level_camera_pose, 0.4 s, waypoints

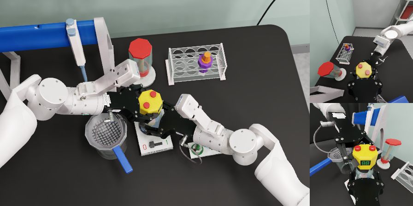R -10 919 358, -85 31 44, 46 0 89, 58. L -15 840 359, 80 56 21, 26 0 -97, 57. Camera 1007, 0 92 39, 100 0 0
R498730340415531544546500589058 L496710340580556521526500403057

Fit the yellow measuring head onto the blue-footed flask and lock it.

R498730339415531543545500589071 L496710340579557521526500403071
